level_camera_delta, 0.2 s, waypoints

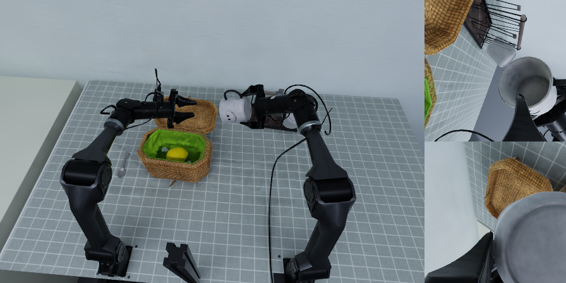R 116 657 559, -62 66 42, 2 56 -83, 90. L -70 662 566, 90 30 31, 19 -92 35, 42. Camera 911, 0 84 54, 100 -1 0

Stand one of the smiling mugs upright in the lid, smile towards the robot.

R467491478473513551459 L504503499498502498501
